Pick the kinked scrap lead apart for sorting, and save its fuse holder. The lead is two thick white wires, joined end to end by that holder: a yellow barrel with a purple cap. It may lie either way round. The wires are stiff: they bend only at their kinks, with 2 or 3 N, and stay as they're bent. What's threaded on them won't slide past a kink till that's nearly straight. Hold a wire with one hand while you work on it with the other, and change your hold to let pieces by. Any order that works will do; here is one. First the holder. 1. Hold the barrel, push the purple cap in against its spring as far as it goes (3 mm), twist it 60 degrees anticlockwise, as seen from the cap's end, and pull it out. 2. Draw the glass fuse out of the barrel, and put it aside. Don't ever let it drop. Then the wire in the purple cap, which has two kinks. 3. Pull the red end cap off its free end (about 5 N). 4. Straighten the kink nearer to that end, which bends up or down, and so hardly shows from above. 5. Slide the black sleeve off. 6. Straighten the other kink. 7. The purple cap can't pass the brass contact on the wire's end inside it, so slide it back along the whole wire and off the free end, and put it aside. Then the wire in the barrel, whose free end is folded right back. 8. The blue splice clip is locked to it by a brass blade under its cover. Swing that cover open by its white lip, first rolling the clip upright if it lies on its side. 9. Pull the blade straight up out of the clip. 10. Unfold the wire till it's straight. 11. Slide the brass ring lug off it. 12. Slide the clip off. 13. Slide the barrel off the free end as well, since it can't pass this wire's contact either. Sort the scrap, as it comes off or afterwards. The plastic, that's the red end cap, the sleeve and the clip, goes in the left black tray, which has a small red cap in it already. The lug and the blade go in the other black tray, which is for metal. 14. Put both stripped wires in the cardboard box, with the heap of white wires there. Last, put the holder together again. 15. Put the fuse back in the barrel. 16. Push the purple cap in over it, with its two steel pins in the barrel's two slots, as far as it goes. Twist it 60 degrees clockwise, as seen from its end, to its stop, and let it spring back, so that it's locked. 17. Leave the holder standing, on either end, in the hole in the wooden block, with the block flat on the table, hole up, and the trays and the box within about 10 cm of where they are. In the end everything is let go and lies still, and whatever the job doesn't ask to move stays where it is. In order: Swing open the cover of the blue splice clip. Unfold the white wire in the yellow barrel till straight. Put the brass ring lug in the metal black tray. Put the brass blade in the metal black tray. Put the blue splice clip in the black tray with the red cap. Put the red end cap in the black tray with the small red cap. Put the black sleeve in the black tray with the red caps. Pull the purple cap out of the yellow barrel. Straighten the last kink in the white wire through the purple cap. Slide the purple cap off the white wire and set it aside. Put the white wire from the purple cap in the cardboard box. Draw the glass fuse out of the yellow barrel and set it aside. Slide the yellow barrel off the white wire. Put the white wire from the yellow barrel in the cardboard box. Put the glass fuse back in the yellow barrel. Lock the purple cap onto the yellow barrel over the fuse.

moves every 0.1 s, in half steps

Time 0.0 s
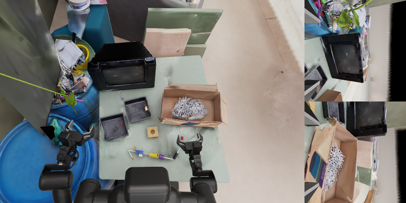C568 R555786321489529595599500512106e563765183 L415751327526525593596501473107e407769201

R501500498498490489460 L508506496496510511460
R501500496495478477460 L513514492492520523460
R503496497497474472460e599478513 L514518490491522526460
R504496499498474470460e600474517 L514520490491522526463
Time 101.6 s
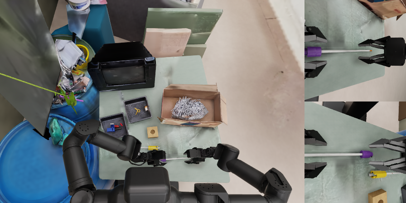C568 R556820286445583496494501600037e625718235 L525817285571571503504500400041e415732300

R498494506
R498494506
R498494506
R499496504
hold
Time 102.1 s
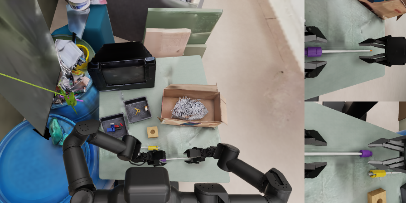C568 R555819286445583496493500600037e625719235 L524817285571571503505500400041e415732300

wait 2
R498512499 L501516498
R498522499 L501528498500498500500
R497526497499498497500 L498532499
R499518496 L498522499
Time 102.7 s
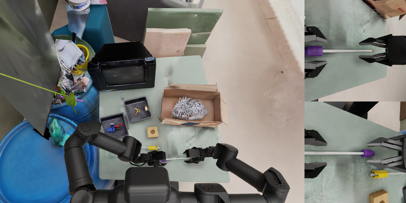C568 R555822287445584496493500600037e625721236 L525821284571571504505500400041e416735300

R499514496 L497516501
R501516496 L497516501
R499516497 L498518499
R499514497 L498516499
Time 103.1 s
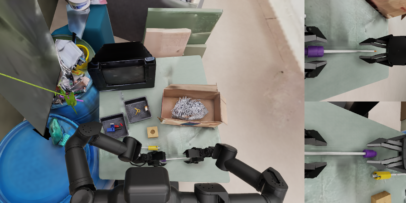C568 R555825287446584496493500600037e625722236 L525824285571571504506500400041e417736299

R499514497 L498516499500498500500
R499514497 L498516499
R499512497 L496514499
R499508497 L497508501
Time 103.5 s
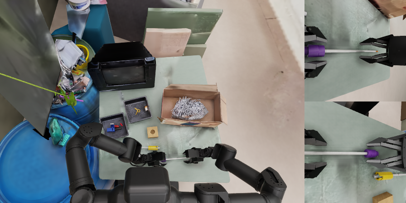C568 R555827287446584496493500600037e624724237 L525826284571570505507500400041e417738299

R499504497 L497504501
R499502497
R499502497
R499502497
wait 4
R498502499500500500463 L499500502500500500460
R499502497500500500463 L499500502500502500460
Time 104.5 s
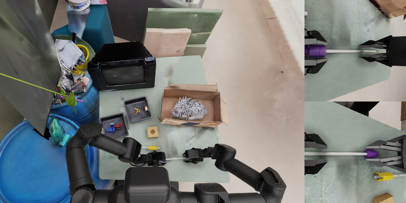C568 R555827286446584496492500600016e624724237 L525826284571571504506500400028e417738298

R501500498500500500475 L499500502500502500471
R500500500500500500493 L499500502500500500475
R501492498501502496493 L499500502500500500475
R501486498501502492493 L499500502500500500475
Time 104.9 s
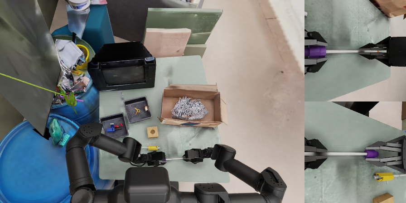C568 R555827286447585496493500600007e624724237 L525826284571571504506500400026e417738299

R486488497500502494493
R473494499
R462496500
R462498500
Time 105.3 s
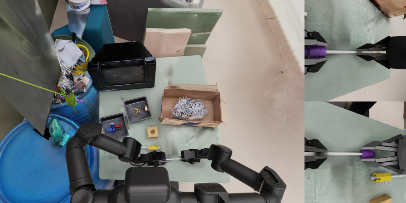C568 R550826285449586496494501600007e624725237 L525826285571571504506500400026e417738299

R454498499
R452498498
R456496500
R475498500
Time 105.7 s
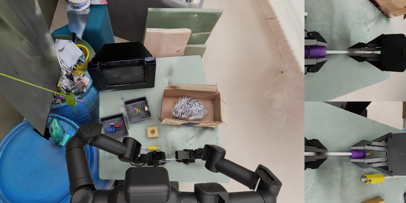C568 R543826285449586496494501600007e623729239 L525826285571571504506500400026e417738299

R479498499
R479500499
R475498500
R481498500
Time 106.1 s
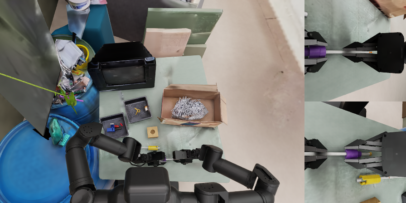C568 R539826285449586497494501600007e622731240 L525826285571571504506500400026e417738299

R483498500
R485500501
R485500499
R485498499
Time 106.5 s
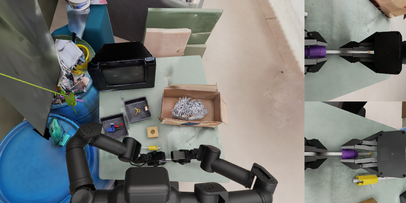C568 R536826285449586497494500600007e621733241 L525826285571571504506500400026e417738299

R489498501
R494498500
hold
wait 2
L500500500500500500514
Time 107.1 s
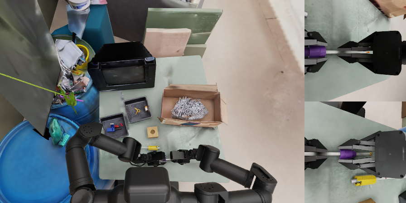C568 R535826285449586497494500600007e621733241 L525826285571571504506500400026e417738299

L500500500500500500511
L500500500500500500509
hold
hold
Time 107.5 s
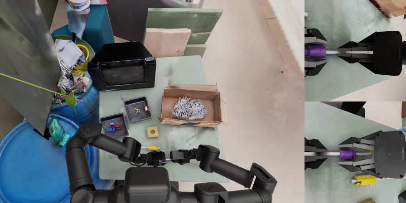C568 R535826285449586497494500600007e621733241 L524826285571571504506500400035e417737299

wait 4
L480500497500500506500
L463500496500500513500
L459500496499500515500
L475500498499500508500
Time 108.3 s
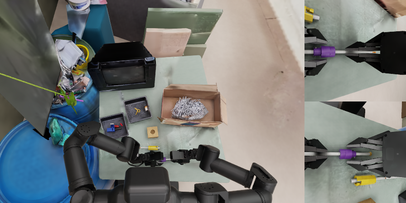C568 R535826285449586497494500600007e621733241 L519826284566575504506500400035e415735299

L480500497500500506500
L478502497499500508500
L478502497499500508500
L482502498500500506500
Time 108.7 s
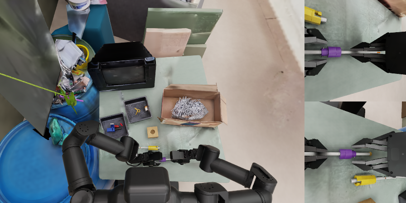C568 R535826285449586497494500600007e621733241 L515826284562579504506500400035e414732300

L484502497
L486500497498500506500
L484502497498500506500
L488500498501502504500
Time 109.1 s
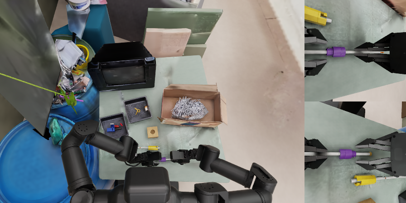C568 R535826285449586497494500600007e621733241 L512826284559580503506500400035e413731300

L490500499
L494500498
L497502497
L497502497
L497502497
L497502497
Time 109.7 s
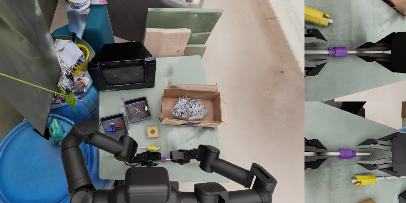C568 R535826285449586497494500600007e621733241 L512826284559581503505500400035e413731300

hold
hold
hold
R500500500500500500535 L500500500499498502464
R500500500500500500535 L500500500499498502464
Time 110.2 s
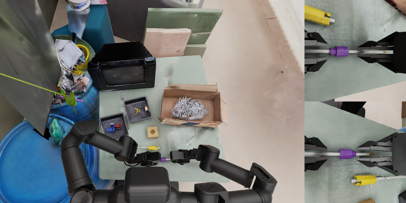C568 R535826285449586497494500600023e621733241 L511827284558582503506500400016e413731300

R500500500500500500528 L503498499500500500476
R500500500500500500509 L503498499501500498493
R479502499499500508500 L502498501501500498493
R458504498499500516500 L500500500500500500492
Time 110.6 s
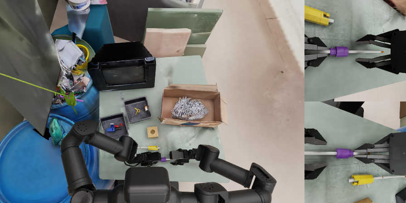C568 R532825285445584497494500600040e620734241 L511827284558581504505500400008e413731300

R470504496498500512500
R476506496499500510500
R472504497498500512500
R470506494498500512500
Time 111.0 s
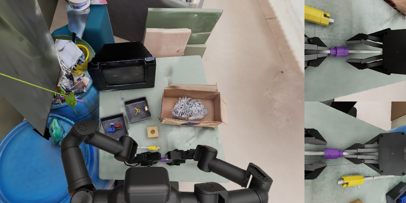C568 R526826284438579496493500600040e619738242 L511827284558581503505500400008e413731300

R484504497500500506500
R489504496498500506500
R485502499497500508500
R485504499498502506500
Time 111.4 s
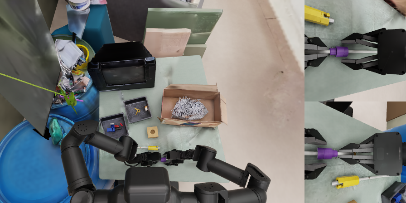C568 R523826284435576496493500600040e618740242 L511827284558581503505500400008e413731300

R488504498498502506500
R489502496498500506500
R490502499501500504500
R488502498501500504500
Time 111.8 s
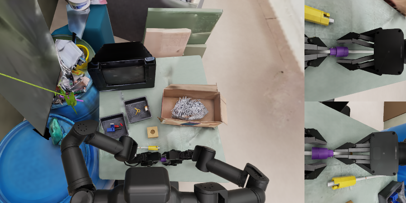C568 R520826284432573496494500600040e617741242 L511827284558581503505500400008e413731300

R492504497
R499504497
hold
hold
hold
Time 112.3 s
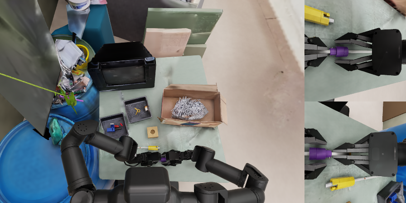C568 R519827284431573496494500600040e617742242 L511827284558581503505500400008e413731300

R504502499499502504460
R504500499499504508460
R506502500499504504471
R504502501499502502475
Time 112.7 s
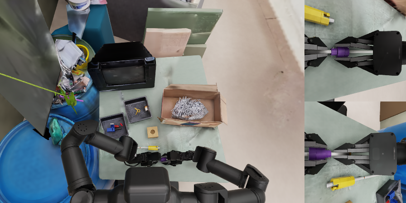C568 R520826283429570497495500600026e618741241 L511827284558581503505500400008e412730300

R525492502500500500475 L479492499
R546484503500500500475 L458484498
R558480505 L446480498
R554478504 L444480498
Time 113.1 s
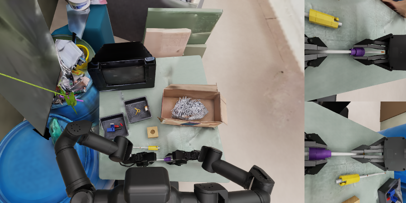C568 R528824284429570496495500600026e620735239 L504823283559581503505501400008e406727298

R555482506 L441484499
R555486506 L441488499
R558492505 L441494499
R559496506 L442498497
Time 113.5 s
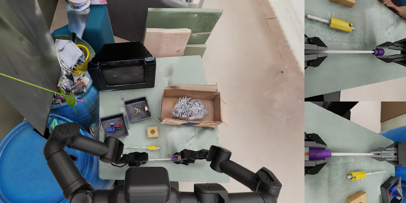C568 R539821284429570496495500600026e623728237 L492821283558581504505501400008e395722293

R558500505 L444500498
R549500504 L450500498
R537500504 L463500498
R525508502 L482500498
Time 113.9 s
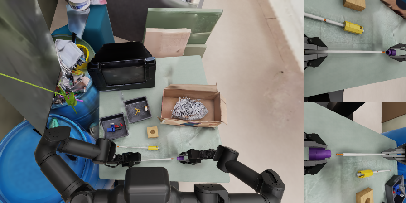C568 R548822285429571497495500600026e624725236 L484821283558581504505501400008e388719287

R517514500 L496498499
R512516496
R510512495
R506508496
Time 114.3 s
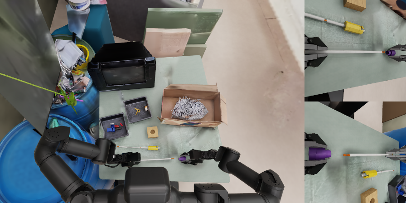C568 R551824284429571497495500600026e624726236 L483821283558581504505501400008e388719287

R503508499
R500510500
R500512500
R499512497
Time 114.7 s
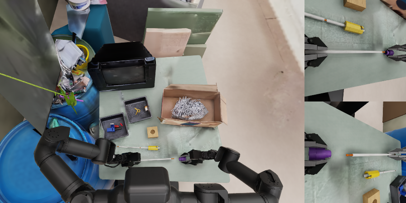C568 R551826285429571497495500600026e623728236 L483821282558581504505501400008e388719287

R499506497
R501504498
R501504498
R501504498
R501504498
R501504498
R501504498
R501504498
R501504498
R501504498
R501504498
R501504498
R501504498
R501504498498500499515
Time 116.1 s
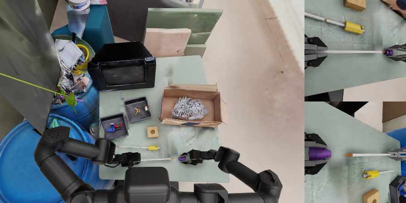C568 R551827285429570497495500600026e623728236 L483821282558581503505500400008e388719287

R501504498498500499515
R501504498498500499512
hold
hold
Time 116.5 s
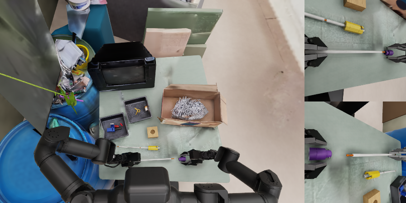C568 R551827284429570496495500600039e623728236 L483821282558581503505500400008e388719287

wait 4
R481484500
R460468501
R442462503503500497500
R439468506504500493500
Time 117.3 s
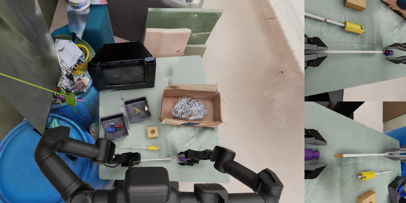C568 R544824284432573496496502600039e623728237 L483821282558581503505500400008e388719287

R434476503503498491500
R431482504504498489500
R452484505504498495500
R458488505504498495500
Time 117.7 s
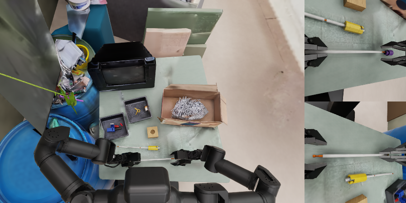C568 R534823284439579496496502600039e622731239 L483821282558581503505500400008e388719287

R462496506503500491500
R450488504504498495500
R470490502
R476494502503500499500
